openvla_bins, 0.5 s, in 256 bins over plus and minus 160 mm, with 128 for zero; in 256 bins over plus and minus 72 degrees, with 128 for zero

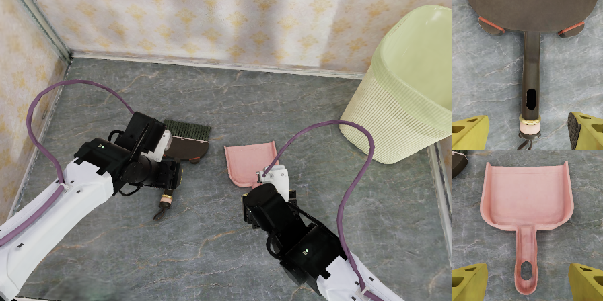R 90 106 666, -9 -26 96, 99 -10 6, 58. L -155 62 704, 12 18 98, 98 11 -15, 57. Camera 757, 0 -39 -92

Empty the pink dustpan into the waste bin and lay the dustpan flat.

128 128 128 128 128 128 160 128 128 128 128 128 128 159
